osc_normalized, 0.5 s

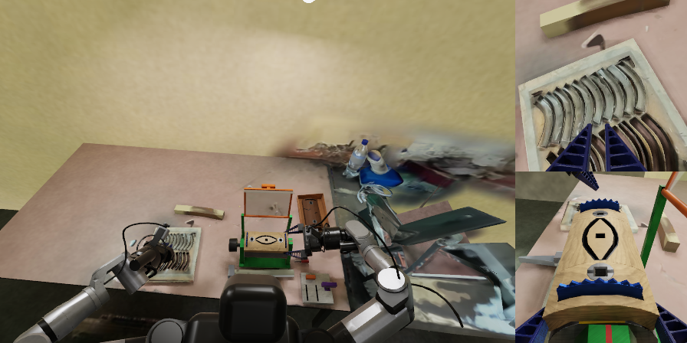R 400 -155 147, 2 96 -26, 100 0 9, 84. L 390 339 120, 72 -12 -68, -31 -94 -16, 14. Camera -91 -22 1077, 70 -1 -71, 2 -100 3

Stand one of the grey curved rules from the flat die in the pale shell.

[0.000, 0.000, 0.000, 0.000, 0.000, 0.000, -0.16, -0.157, 0.134, -0.129, -0.069, 0.290, 0.278, 0.78]
